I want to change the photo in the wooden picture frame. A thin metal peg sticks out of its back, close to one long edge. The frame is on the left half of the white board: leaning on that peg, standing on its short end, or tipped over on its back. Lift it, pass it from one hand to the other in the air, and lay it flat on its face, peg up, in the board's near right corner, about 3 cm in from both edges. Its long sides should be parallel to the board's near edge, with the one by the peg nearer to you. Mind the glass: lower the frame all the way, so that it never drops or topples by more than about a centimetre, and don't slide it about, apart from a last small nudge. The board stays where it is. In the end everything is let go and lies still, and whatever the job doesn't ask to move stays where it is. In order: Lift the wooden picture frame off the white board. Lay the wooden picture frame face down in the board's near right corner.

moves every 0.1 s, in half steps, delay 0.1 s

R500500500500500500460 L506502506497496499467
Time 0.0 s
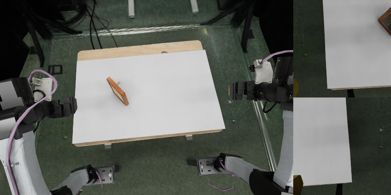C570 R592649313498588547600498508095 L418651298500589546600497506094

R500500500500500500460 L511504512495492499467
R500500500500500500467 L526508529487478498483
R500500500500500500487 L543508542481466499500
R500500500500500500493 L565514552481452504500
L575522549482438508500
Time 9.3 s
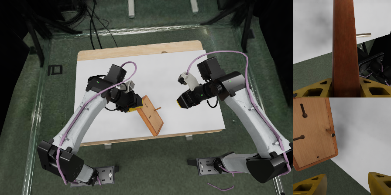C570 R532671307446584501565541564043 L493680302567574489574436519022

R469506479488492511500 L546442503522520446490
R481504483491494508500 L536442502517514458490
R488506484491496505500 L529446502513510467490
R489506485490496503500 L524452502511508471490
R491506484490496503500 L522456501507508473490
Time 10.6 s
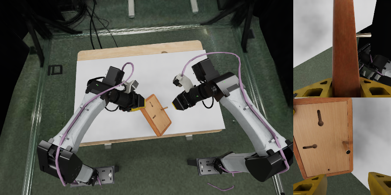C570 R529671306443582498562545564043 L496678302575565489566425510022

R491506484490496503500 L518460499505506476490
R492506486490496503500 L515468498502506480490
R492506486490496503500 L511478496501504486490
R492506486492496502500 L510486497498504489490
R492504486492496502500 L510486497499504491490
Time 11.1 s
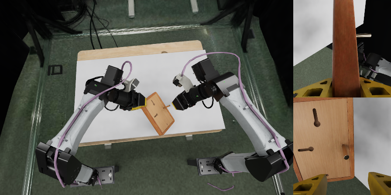C570 R529671306443582498562545564043 L498674303579560490561421507022

R492504486492496502500 L509488495498502492490
R492504486492498502500 L509488495498502492490
R492504486492498502500 L509488495498502492490
R494504485492496502500 L509488495498502492490
R494504485492496502500 L509488495498502492490
R494504485492496502500 L509488495498502492490
R494504485492496502500 L507490496498502492490
R494504485492496502500 L505492497
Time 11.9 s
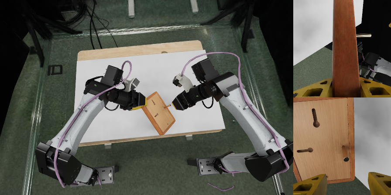C570 R529671306443582498562545564043 L498674303581558490559420507022

R494504485492496502500 L502496496
R494504485492496502500
R494504485492496502500
R494504485492498502500
R496504489494498501500
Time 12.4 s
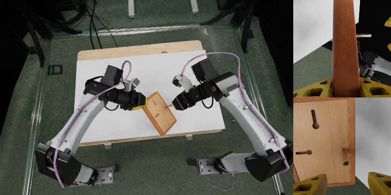C570 R529671305442581497561546564043 L499673302582557489558418506022

R498506492
R500504493
R500506493
R500504493
R493508492494498501500
R486512492493498504500
R479526491493496504500
R474536494495498503500
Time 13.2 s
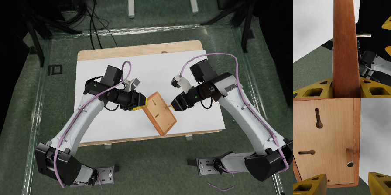C570 R527672304441581494560548564043 L499673302582557489557418507022

R467544498498498504500
R463546503
R465542507501500506500
R468536509501500506500
R477522511504502507500
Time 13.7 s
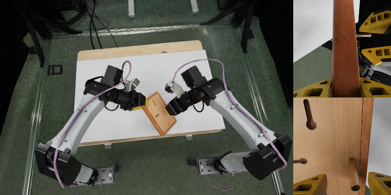C570 R522682301441580489557551564043 L499673302582557489557418507022

R481514511503502505500
R489504509
R494500510
R500500507503502501460
R502500508502504499460
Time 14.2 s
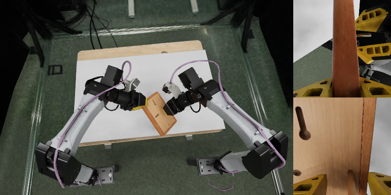C570 R520684302440579490557551565032 L499673302582557489557418507022

R502500508502504499480
R500498504500502500495
R500498504501502502495
R500498504501502502495
R500498504
R499498505
R500498504
R500498504
R500498504
R500498504
R500498504
R498498504
R498498504
L501502502501500502540
R499498503 L501500502501500502540
R498498504 L499502503501500502540
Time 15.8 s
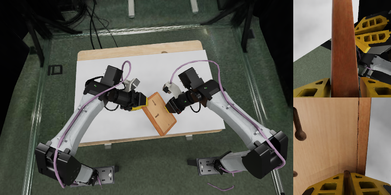C570 R520684303441580491558550565006 L499672302582556489557418507044

R498496504 L496506500498500504510
R498494504 L496506500499498505505
R498494504 L495508499499500505500
R498494504 L495508499499498505500
R498494504 L493508500497498506500
R498494504 L495508499497498506500
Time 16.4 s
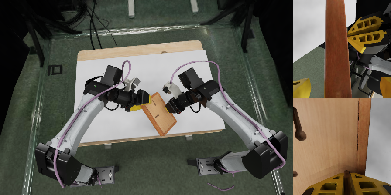C570 R520685303441580491558550564006 L500672303583554489555417506068

R498494504 L495508499497498506500
R498494504 L486504499497498506500
R497494502 L477498500497498506500
R497494502 L457480502497500506500
R498494501 L438464504498500508500
R504496502499506498495 L431444501503500505500
R508498502495512496495 L432444491503502505500
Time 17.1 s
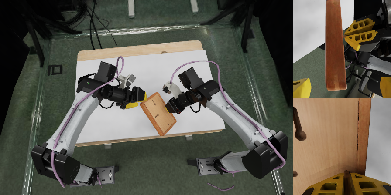C570 R520685303440580491558550564006 L494666305584554493554416504068

R524504505487526489495 L447446477504504507500
R538508506479540484495 L461442472507506505500
R556514505471558478495 L474454471507506505500
R569520499465572472495 L481466472505504504500
R575518494464580470495 L485486479
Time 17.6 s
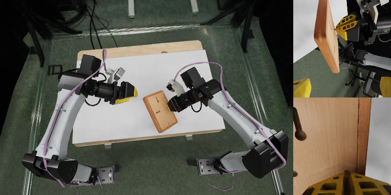C570 R525688305446584494575552541006 L486653304584553497553415496068

R578512492464584470495 L488498484497502506500
R580510491467588471495 L490502490497500506500
R582512489469590470495 L491504492497500506500
R584516486469592470495 L492504493497500506500
R586516485470592469495 L492504493497500506500
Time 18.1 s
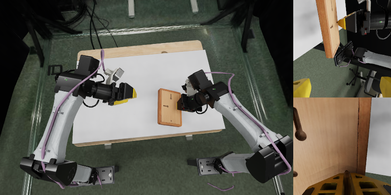C570 R538692305459591500590541485006 L486652303584553497553415495068

R587516482473594469495 L492504493497500506500
R586518480475594468495 L492504493497500506500
R586518478479594468495 L492504493497500506500
R588518477481594467495 L493504495497500506500
R589520474484596468495 L492504498499498505500
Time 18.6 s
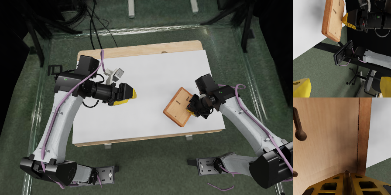C570 R552698303474596503571521433006 L485652302584554496553416495068

R591522473485596467495 L495508499
R587528470488592468495 L494508501
R582534473491586468495 L496508500
R570536478493572472495 L496508500
R561534485498560473495 L496510500
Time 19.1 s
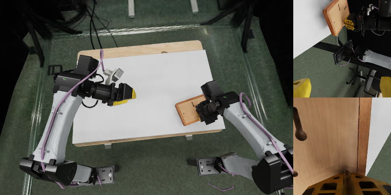C570 R565705298489599500528504404006 L485652302584554496553416495068

R545520494502540480495 L496510500
R534512499504526484495 L496508500
R526500501505514485495 L496508500
R523498500506508487495 L496508500
R524496498504504486495 L496508500
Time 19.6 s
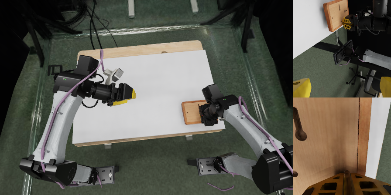C570 R568709298493600501512502401006 L485652302584554496553416495068

R523496496502502487495 L496508500
R522494494502502487495 L496508500
R522494494502502487495 L497506499
R522494494502500487495 L497506499
R522494494502500487495 L499504498
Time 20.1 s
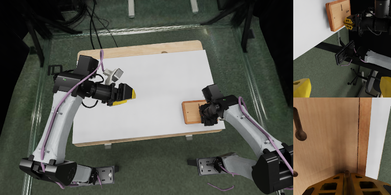C570 R568709298493600502510502401006 L485652303583555497555417495068

R522494494502500487495 L499504498
R522494494502500487495 L499504498
R522494494502500487495 L499504498
R522494494502500487495 L499504498
R519494493501500490495 L500506500
R515496494499500491495 L500506500
R511498491497500495495 L500506500
